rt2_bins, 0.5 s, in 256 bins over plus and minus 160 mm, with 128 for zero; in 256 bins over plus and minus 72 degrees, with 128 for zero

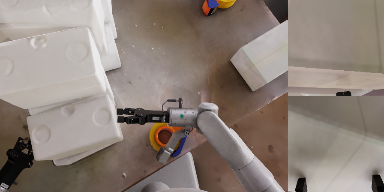R 316 70 234, 20 97 13, -43 -3 90, 71. L 288 329 235, 76 -61 -24, -38 -10 -92, 0. Camera 190 29 997, 22 -4 -98, -19 -98 0

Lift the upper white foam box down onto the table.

0 125 135 128 128 128 130 0 128 119 130 128 127 127 255
